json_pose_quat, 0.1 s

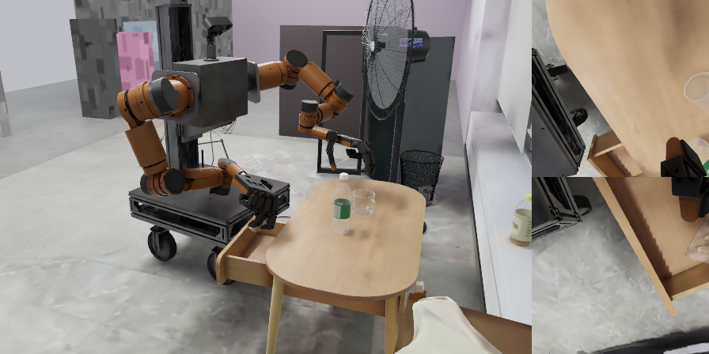R 526 -352 40, -9 -19 -98, -52 85 -12, 38, tips -91 -74 148, -115 -135 142, -68 -126 146, -37 -90 44, -19 -109 35. L 673 89 158, -1 -51 -86, 88 41 -25, 120, tips -93 56 162, -156 185 142, -132 207 138, -37 90 43, -18 109 35. Base. Camera 1422 -1662 805, -52 78 -34, 83 55 0
{"right": {"position": [0.526, -0.352, 0.040], "rotation": [0.071, 0.263, -0.959, 0.080], "gripper": 0.038, "thumb": [-0.091, -0.074, 0.148], "index": [-0.115, -0.135, 0.142], "middle": [-0.068, -0.126, 0.146], "ring": [-0.037, -0.090, 0.044], "little": [-0.019, -0.109, 0.035]}, "left": {"position": [0.673, 0.089, 0.158], "rotation": [0.129, 0.493, 0.830, -0.228], "gripper": 0.120, "thumb": [-0.093, 0.056, 0.162], "index": [-0.156, 0.185, 0.142], "middle": [-0.132, 0.207, 0.138], "ring": [-0.037, 0.090, 0.043], "little": [-0.018, 0.109, 0.035]}, "base": [0.000, 0.000, 0.000]}

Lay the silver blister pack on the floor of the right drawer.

{"right": {"position": [0.514, -0.369, 0.016], "rotation": [0.074, 0.221, -0.970, 0.065], "gripper": 0.036, "index": [-0.115, -0.135, 0.143], "ring": [-0.037, -0.091, 0.043], "little": [-0.019, -0.109, 0.034]}, "base": [0.000, 0.000, -0.001]}
